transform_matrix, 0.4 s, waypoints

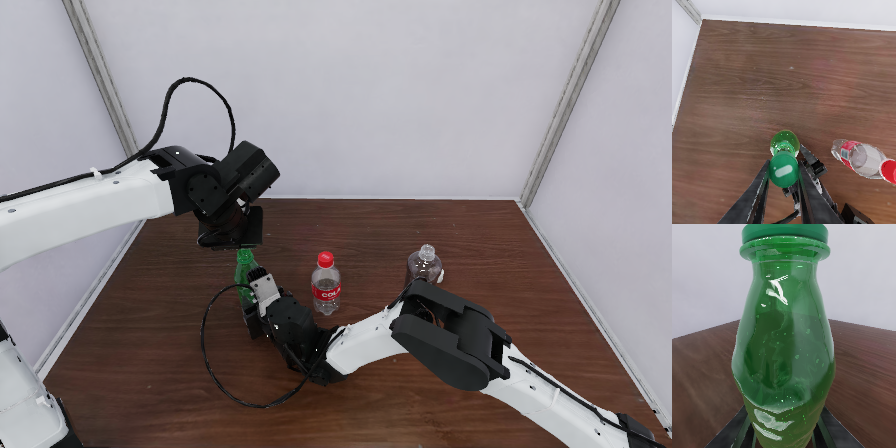R 333 184 46, 79 60 -9, 60 -80 1, 43. L 331 184 200, 55 6 -83, 10 -100 -1, 29. Camera -161 4 645, 77 0 -64, 1 -100 0
right matrix: 0.067 0.604 0.794 0.333 0.060 -0.797 0.601 0.184 0.996 0.008 -0.090 0.046; gripper: 0.043
left matrix: 0.828 0.096 0.553 0.331 0.072 -0.995 0.065 0.184 0.556 -0.014 -0.831 0.200; gripper: 0.029

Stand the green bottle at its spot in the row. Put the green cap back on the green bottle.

right matrix: 0.068 0.603 0.795 0.333 0.066 -0.798 0.600 0.184 0.995 0.011 -0.094 0.046; gripper: 0.004
left matrix: 0.823 0.035 0.568 0.332 0.031 -0.999 0.016 0.187 0.568 0.005 -0.823 0.191; gripper: 0.000
